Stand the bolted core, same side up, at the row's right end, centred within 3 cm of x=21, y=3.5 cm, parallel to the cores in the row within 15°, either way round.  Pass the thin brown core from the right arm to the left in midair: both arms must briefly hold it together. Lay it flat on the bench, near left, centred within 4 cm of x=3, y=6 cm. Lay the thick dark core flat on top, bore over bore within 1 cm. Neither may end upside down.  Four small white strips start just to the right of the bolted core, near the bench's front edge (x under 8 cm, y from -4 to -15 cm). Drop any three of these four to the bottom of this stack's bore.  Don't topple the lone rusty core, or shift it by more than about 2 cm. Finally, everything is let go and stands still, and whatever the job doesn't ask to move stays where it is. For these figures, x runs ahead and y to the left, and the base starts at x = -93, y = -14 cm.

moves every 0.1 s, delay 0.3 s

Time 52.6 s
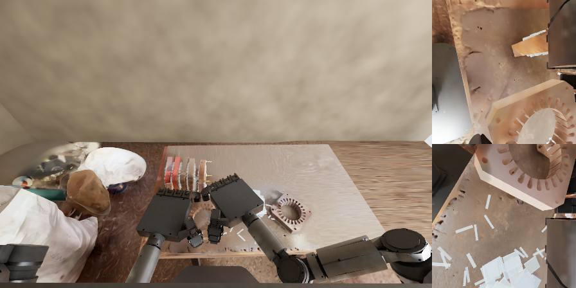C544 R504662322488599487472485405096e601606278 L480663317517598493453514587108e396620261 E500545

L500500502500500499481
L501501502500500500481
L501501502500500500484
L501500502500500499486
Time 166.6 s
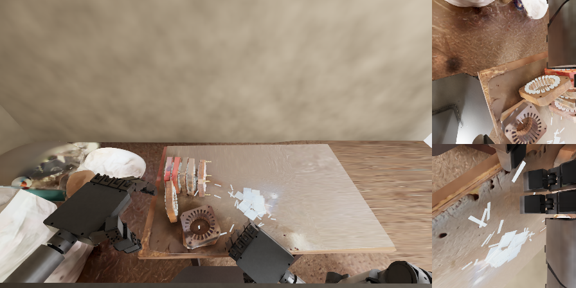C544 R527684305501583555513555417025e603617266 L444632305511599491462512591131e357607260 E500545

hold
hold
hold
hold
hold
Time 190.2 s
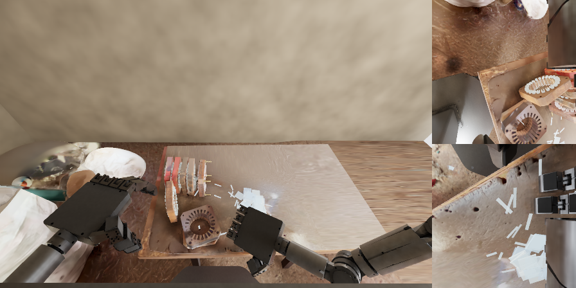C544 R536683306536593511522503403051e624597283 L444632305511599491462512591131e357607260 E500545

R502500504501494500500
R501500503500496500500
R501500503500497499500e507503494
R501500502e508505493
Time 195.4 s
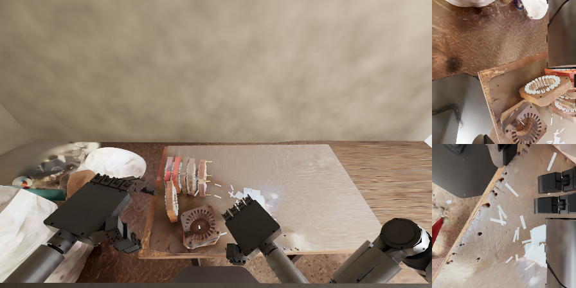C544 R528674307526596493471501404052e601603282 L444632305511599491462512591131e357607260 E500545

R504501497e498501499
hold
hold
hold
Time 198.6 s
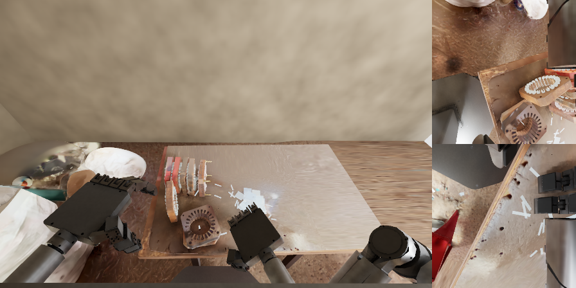C544 R534681304536593489462503408052e595606279 L444632305511599491462512591131e357607260 E500545

R500502501
R500502501
hold
hold
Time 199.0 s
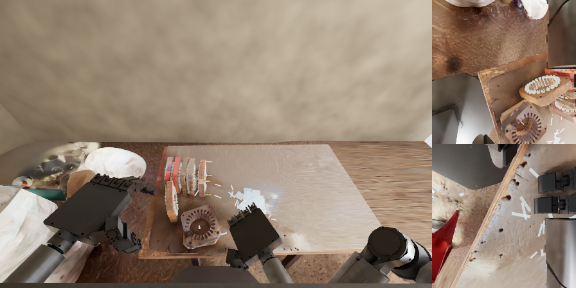C544 R533682304536593488461503408052e594606279 L444632305511599491462512591131e357607260 E500545

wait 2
R501500497500496499500
R502500494500491499500
R503501494500490500500
R504501496499493500500
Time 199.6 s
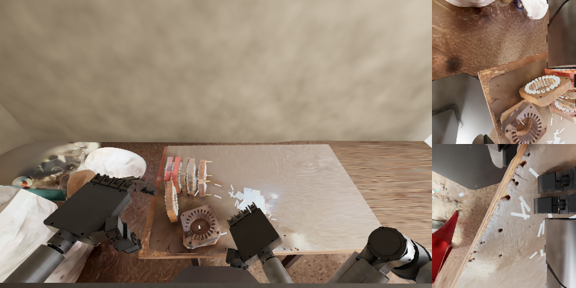C544 R533682304536593489463503407051e595606279 L444632305511599491462512591131e357607260 E500545

R503501497499493500500
R502500497500493500500
R503501497500493500500
R502501497500494500500
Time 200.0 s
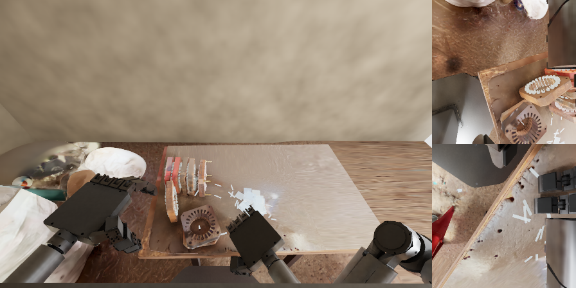C544 R534682302537593493475503403051e599604282 L444632305511599491462512591131e357607260 E500545

R502501497500495499500e512502499
R501500497500496500500e512503497
R502501498500498500500
R502502499500498500500
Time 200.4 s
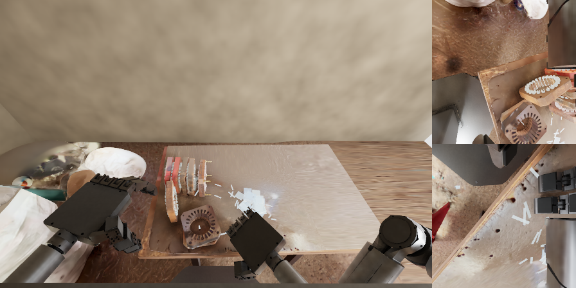C544 R534682300538593497485503401051e602602283 L444632305511599491462512591131e357607260 E500545

R501501498
R501501498500499500500
R500501497500498500500
R500500498e508504496
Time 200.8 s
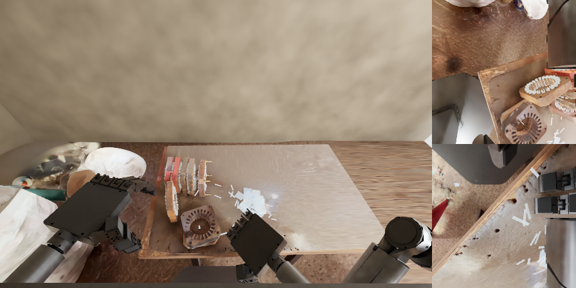C544 R534682299537593499489503401051e605603283 L444632305511599491462512591131e357607260 E500545

R500500498500499500500e509505495
R501501497499499500500
R501501498499498499500
R501501498
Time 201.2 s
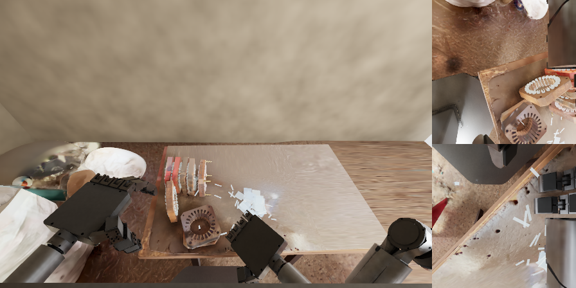C544 R534682298538593500491504400051e607603282 L444632305511599491462512591131e357607260 E500545

R500501498500499500500
R500500499
Re504502497
Re504502497
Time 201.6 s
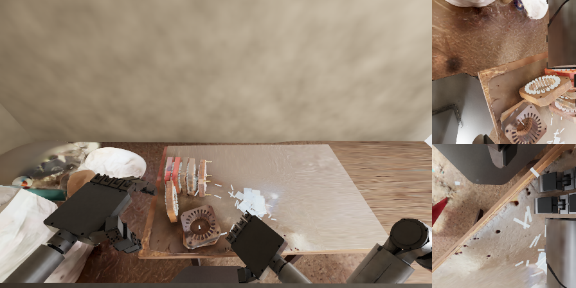C544 R535682297538592500493503400051e608604282 L444632305511599491462512591131e357607260 E500545

hold
hold
hold
hold
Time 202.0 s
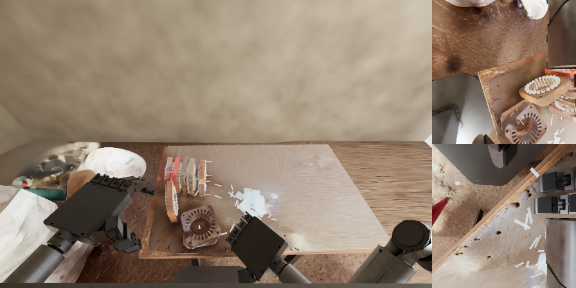C544 R535682297538593500494503400051e609604281 L444632305511599491462512591131e357607260 E500545

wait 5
R499500501
R499500503
R500498502
R500495501
R500491500
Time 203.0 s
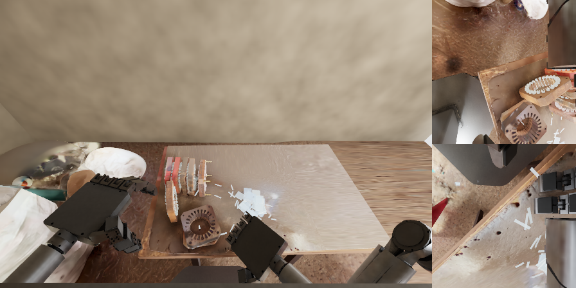C544 R535683297538593500494503400051e609604282 L444632305511599491462512591131e357607260 E500545

R500488500
R497493501505497504500e508505495
R495500502510494507500e509509491
R496504503512493507505
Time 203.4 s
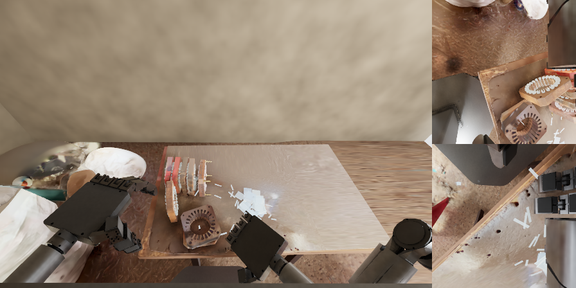C544 R534680297538592500494502400052e609604282 L444632305511599491462512591131e357607260 E500545

R495504505512492506505
R495505505512492506505
R495505505512493507500
R495506502512493507500
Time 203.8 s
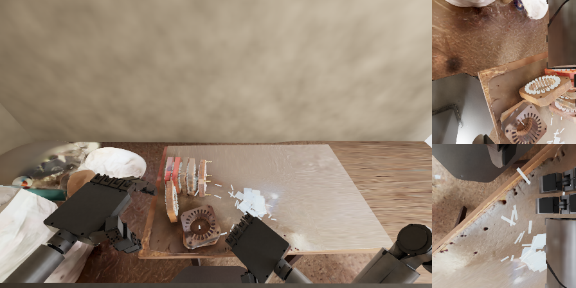C544 R532679299529594516502517401056e611606280 L444632305511599491462512591131e357607260 E500545

R494506500512492507500
R494506499512492507505
R495506499512493507505
R495507497511493507500
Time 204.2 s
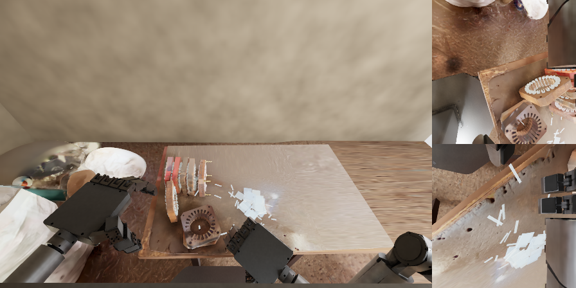C544 R530681301516592536510535407061e609610276 L444632305511599491462512591131e357607260 E500545

R495506498511493506500
R497505498508495504500
R499505499503498501500
R500505500
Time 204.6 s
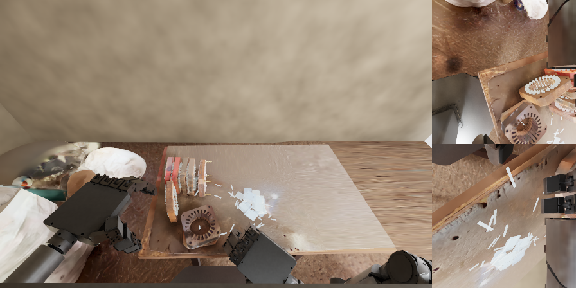C544 R528684300502585552515551415066e604615269 L444632305511599491462512591131e357607260 E500545

R500505501
R500505501
R500503500
R500501501
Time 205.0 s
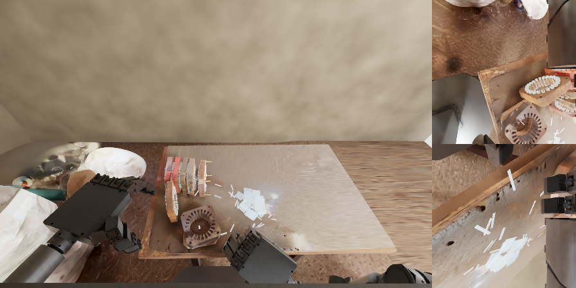C544 R527685300498583556516556419066e602618264 L444632305511599491462512591131e357607260 E500545

R500501503
R500501504
R500501503
R500500502
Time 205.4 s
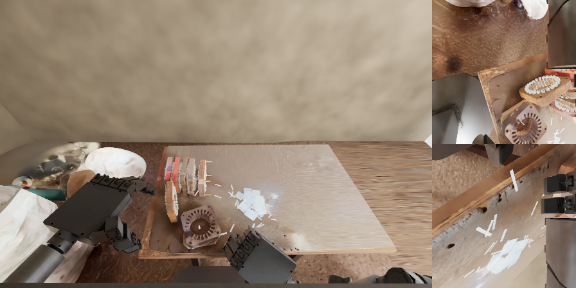C544 R527686301498583556516556419066e601619263 L444632305511599491462512591131e357607260 E500545

R500500502
R500501503
R500501502
R500500501500500500492
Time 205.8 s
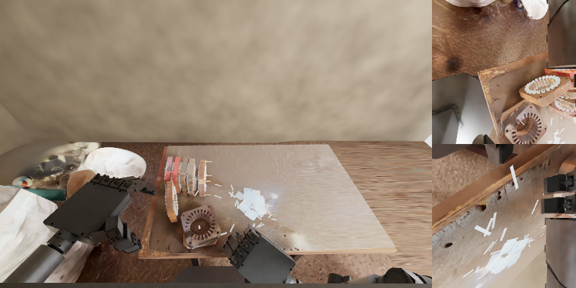C544 R527687302498583556516556418066e601619263 L444632305511599491462512591131e357607260 E500545

R501500502500500500492
R501501502
R500501502
R500501503
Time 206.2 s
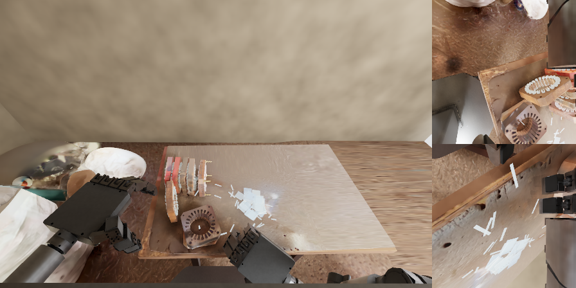C544 R527687302498583556516555418061e600619263 L444632305511599491462512591131e357607260 E500545

R501501502
R501500501500500500487
R501500502500500500487
hold
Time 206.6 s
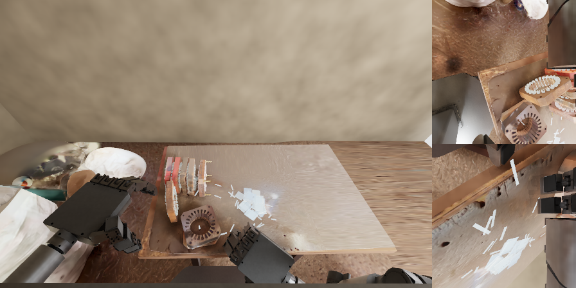C544 R527687304498583556516555418060e600619263 L444632305511599491462512591131e357607260 E500545

hold
hold
hold
R500499500
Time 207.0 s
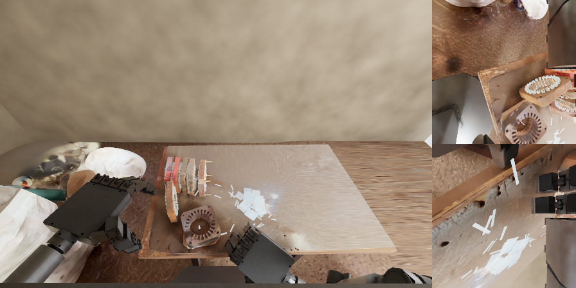C544 R527687304498583556516555418047e600619263 L444632305511599491462512591131e357607260 E500545

hold
R500498500
R500496500
R501497500500500500491
R501498500500501500491
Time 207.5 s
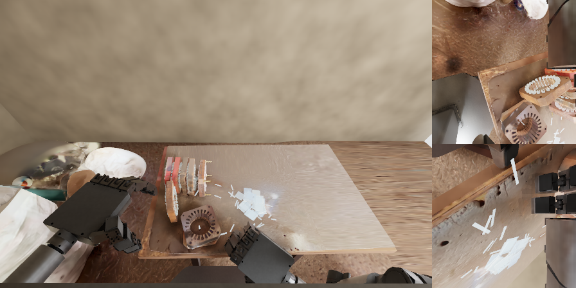C544 R527687304498583556516555418047e601619263 L444632305511599491462512591131e357607260 E500545

R500498499500501500488
R500497499500500500491
R500497501500500500490
R500497502500500500493
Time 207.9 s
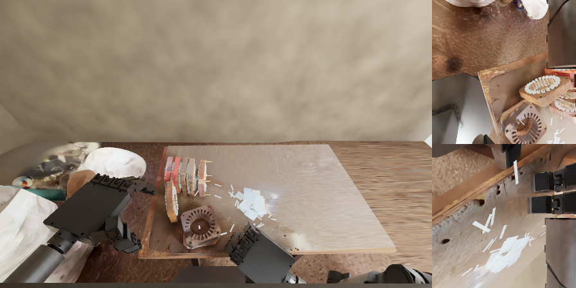C544 R527686304499583556516555418037e601618265 L444632305511599491462512591131e357607260 E500545

R500497503
R500496504
R500496504
R499497504
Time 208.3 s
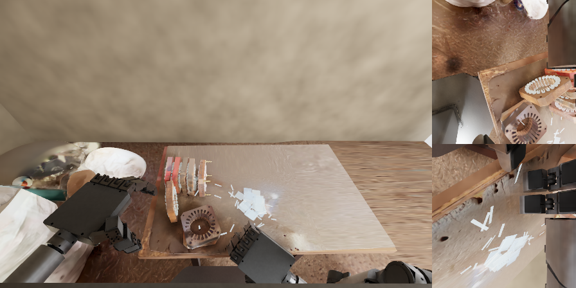C544 R527685304498583556516555418025e602617266 L444632305511599491462512591131e357607260 E500545

R499498503
hold
hold
hold
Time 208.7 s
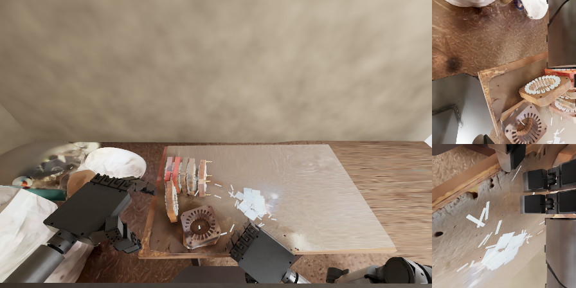C544 R527684305498583556516555418025e602616267 L444632305511599491462512591131e357607260 E500545

R500500500500500501494
R500501501500499501494
R501502501501499500491
R501502501501500500493
R500502501
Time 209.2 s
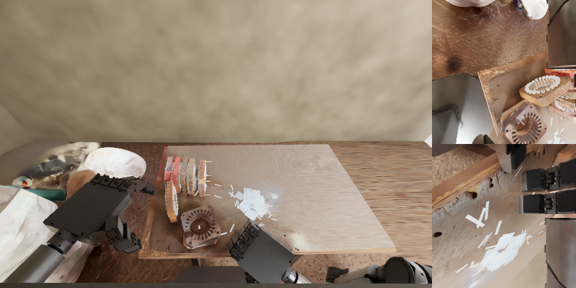C544 R527684305497584555516555418021e602616267 L444632305511599491462512591131e357607260 E500545

hold
hold
hold
hold
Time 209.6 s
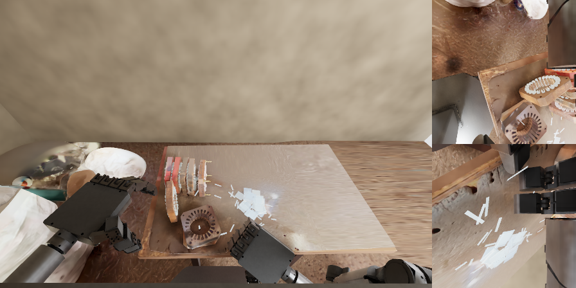C544 R527684307498582557516556419013e602617267 L444632305511599491462512591131e357607260 E500545

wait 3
R500498500
R500496500
R500497500
hold
hold
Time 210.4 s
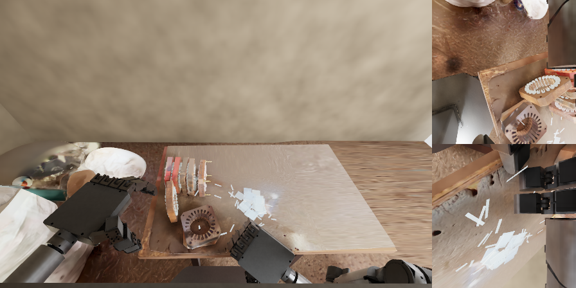C544 R527684306498583556516556419013e602617267 L444632305511599491462512591131e357607260 E500545

hold
R501499500
R500497500
R500498500
hold
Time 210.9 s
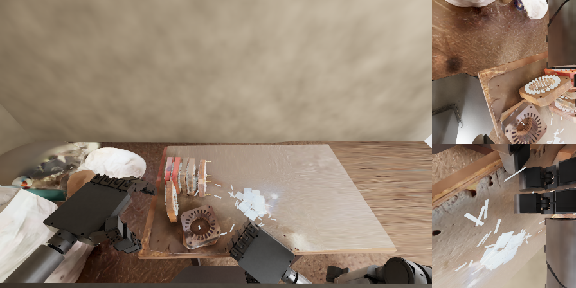C544 R527684306498583556516556419013e602616267 L444632305511599491462512591131e357607260 E500545

hold
hold
R500495501498501499500
R500491501497502499500
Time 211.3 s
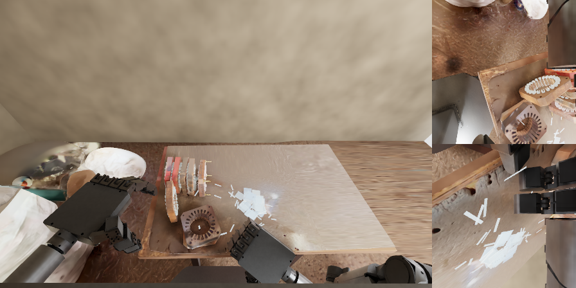C544 R527683306498583556516556419013e603616269 L444632305511599491462512591131e357607260 E500545

R500484503493504499500
R500479503489507498500
R500475506488508498500
R500474505487508497500
R500475506488508497500
